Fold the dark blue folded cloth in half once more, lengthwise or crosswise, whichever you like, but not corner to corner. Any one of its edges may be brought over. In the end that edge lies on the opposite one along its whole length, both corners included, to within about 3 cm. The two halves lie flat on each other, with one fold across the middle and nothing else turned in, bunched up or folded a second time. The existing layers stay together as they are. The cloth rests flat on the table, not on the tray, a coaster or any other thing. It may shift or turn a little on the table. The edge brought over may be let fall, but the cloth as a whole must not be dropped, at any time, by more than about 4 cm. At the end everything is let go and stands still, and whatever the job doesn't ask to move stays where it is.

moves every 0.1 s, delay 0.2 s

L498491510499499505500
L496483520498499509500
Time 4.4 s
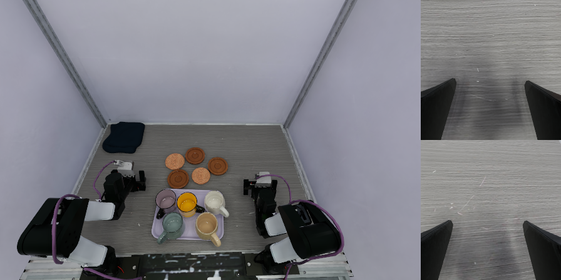C551 R559703352510522597599486493089 L411710360501543590600500498090

L494474533498498514490
L492466544499497517490
L490468543498497519493
L488478541495496520493
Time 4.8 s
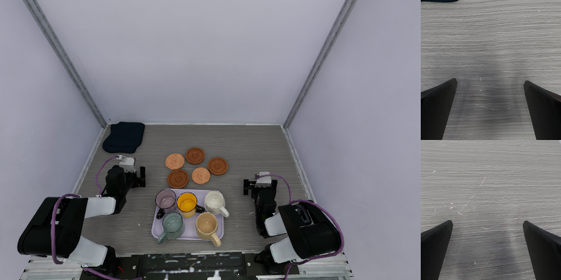C551 R559703352510522597599486493089 L411705367497545589600508499081

L486488539493496520494
L486491539492496521495
L486490541493496521493
L486488543494496521493
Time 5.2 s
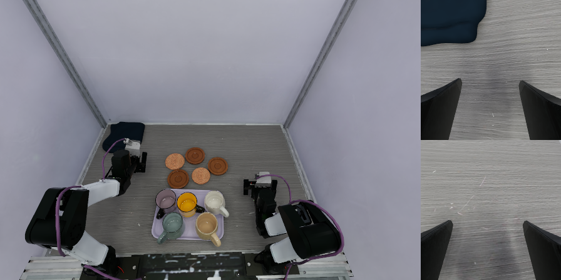C551 R559703352510522597599486493089 L408699379489546588597523501075

L487488543495496520495
L486490543495496521493
L487492544495496521493
L487492544495496521495
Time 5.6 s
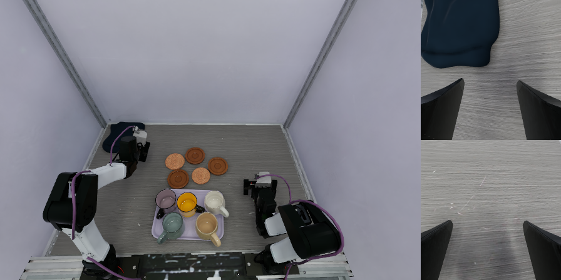C551 R559703352510522597599486493089 L405697395477548585591541501067

L487494544495496521493
L487494543496496520494
L488495541496496519495
L490495529497497515500
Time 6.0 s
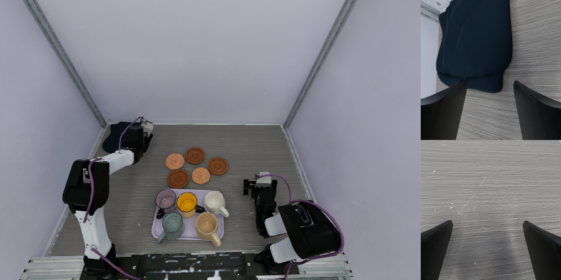C551 R559703352510522597599486493089 L402697410467547582582557501057

L491495524497497514495
L492495519497497512495
L493494522498497511500
L495495519499498510500
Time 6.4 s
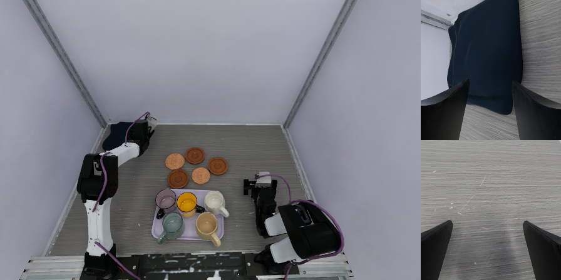C551 R559703352510522597599486493089 L399699418459545579574567500052

L496496515499498509500
L496495510499498507500
L497493510500498506500
L497493510500498505500
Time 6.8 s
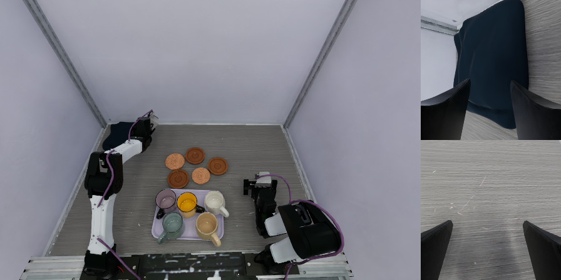C551 R559703352510522597599486493089 L398700423456544578570572499052

L497493512501498505500
L498495512500498505500
L498496510500499505500
L498495506500499504500
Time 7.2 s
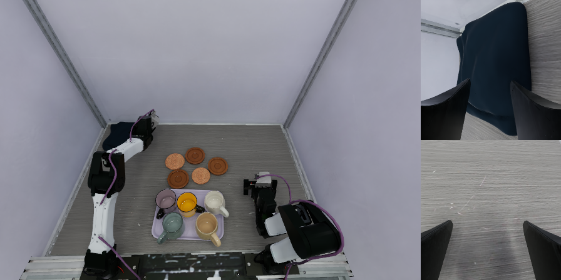C551 R559703352510522597599486493089 L397700425454543578567574499052

L499493504501499503500
L499491503501499502500
L499491504502498502500
L499491504502498502500
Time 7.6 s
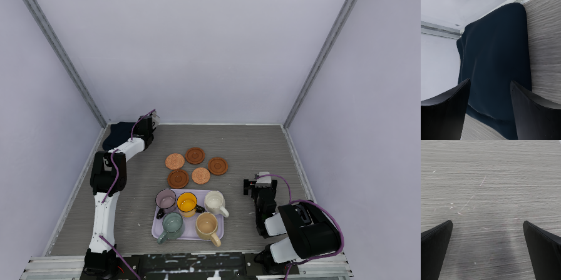C551 R559703352510522597599486493089 L397701426453543577566575498052

L499491504502498502500
L500491504
L500492503
L500492503
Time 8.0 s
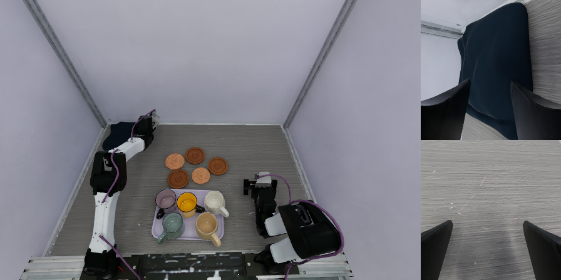C551 R559703352510522597599486493089 L397701427453543577565576498052

L500492503
L500492503
L500492503
L500492503
L500493503
L500493503
L500496502
L499498501
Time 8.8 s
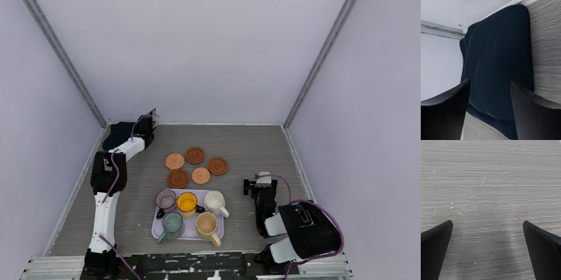C551 R559703352510522597599486493089 L397699427452542577565576499052

L499498501
L499498502
L499498502
L499498502
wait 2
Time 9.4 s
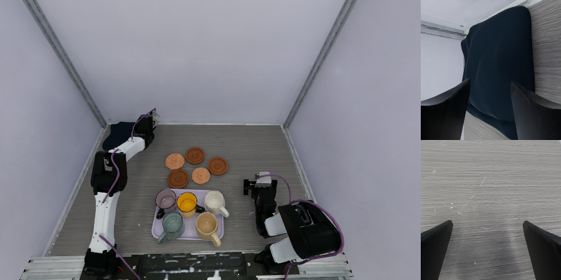C551 R559703352510522597599486493089 L397699427451542577565576499052

L502500502500501500500
L504502503
L506504504500502500500
L508505505500503500500
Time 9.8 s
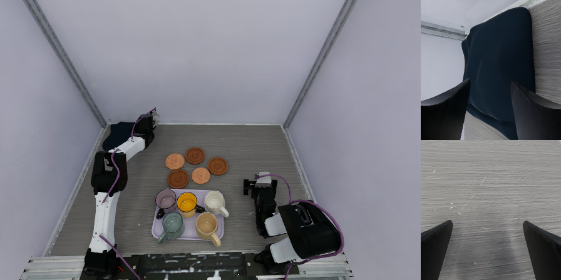C551 R559703352510522597599486493089 L397699428451541577564577500052

L507507504
L505507503
L504507503
L503505503
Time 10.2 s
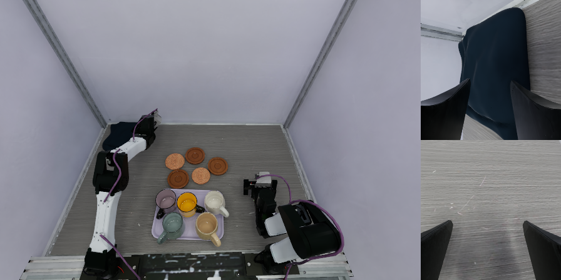C551 R559703352510522597599486493089 L398701428452542577564577498052

L503506504502502499500
L503508503502502499500
L503511503502502499500
L503511502
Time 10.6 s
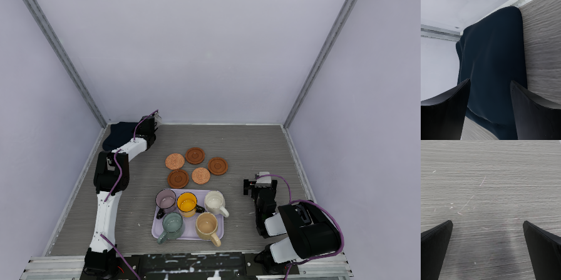C551 R559703352510522597599486493089 L398703428452542577563577497052

L503512501
L503514501
L502516500
L502518499
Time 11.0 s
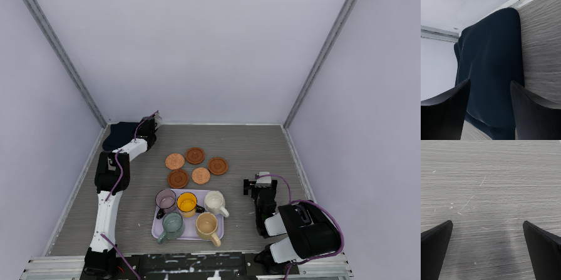C551 R559703352510522597599486493089 L399704429452541578564577499052

L502519498
L502515498
L502515498
L502515499
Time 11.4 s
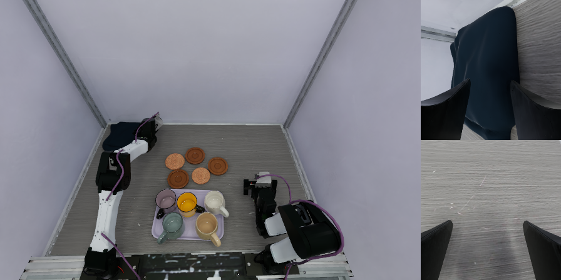C551 R559703352510522597599486493089 L399707429452541578563577499052

L502517499
L501519498
L501520498
L500518497
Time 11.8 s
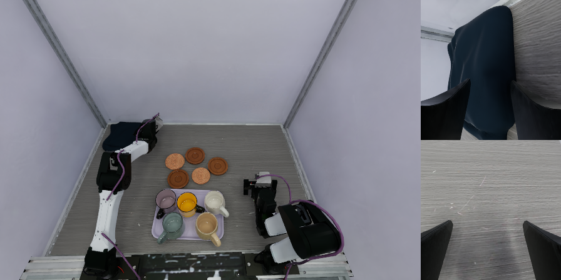C551 R559703352510522597599486493089 L399709430452540578564577499052

L501519497
L500520496
L500521496
L500523496
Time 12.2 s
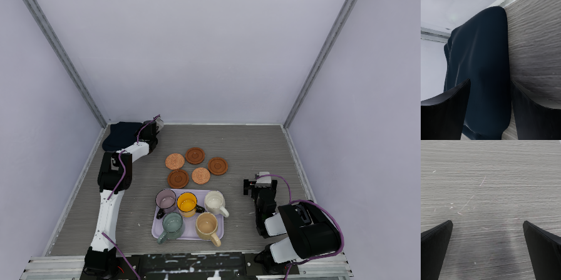C551 R559703352510522597599486493089 L399710430452539579563577500052

L500526495497501499500
L500526494497501499500
L500529493496501499500
L500532492495501499500
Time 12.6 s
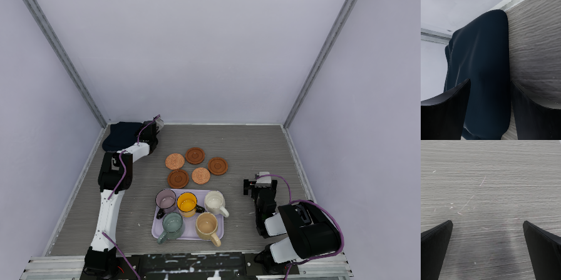C551 R559703352510522597599486493089 L399710431452537580563577502052

L500535492494502499500
L500500500500500500500
L500500500
hold
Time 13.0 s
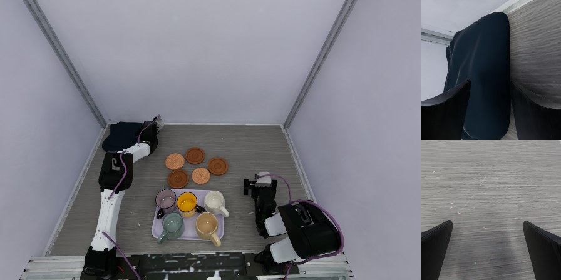C551 R559703352510522597599486493089 L399710431452535580563578504051

L499501499
L494501500500500500487
L490500500500500500487
L490500500500500500460
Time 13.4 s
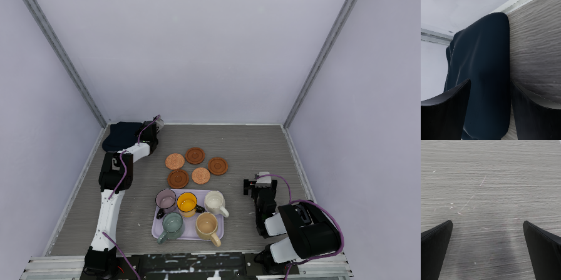C551 R559703352510522597599486493089 L399710431452536580563578503050

L493500500500500499460
L493500500500500499470
L493500500500500499492
L493500500500500499492
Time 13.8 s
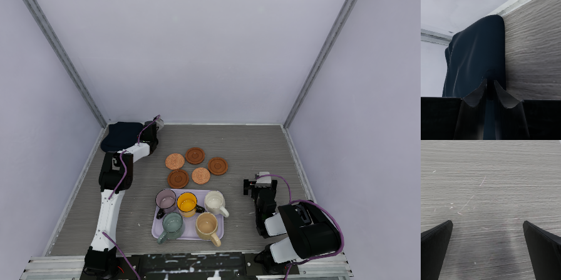C551 R559703352510522597599486493089 L399710431452536580563578503009

L493500500500500499492
L499493499500500493492
L506487498500500487492
L513478497500500479492
L520468496500500473492
L524459496500500470492
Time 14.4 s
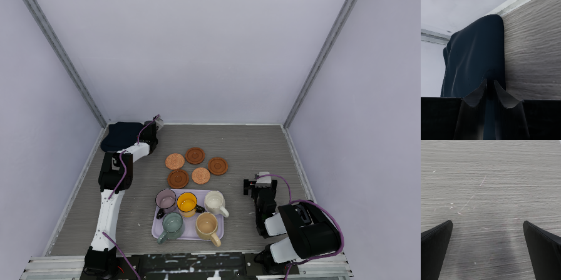C551 R559703352510522597599486493089 L399710431453538580566575503009

L526451497502500468492
L524447497503500467492
L522448495502499466492
L519450495502499466492
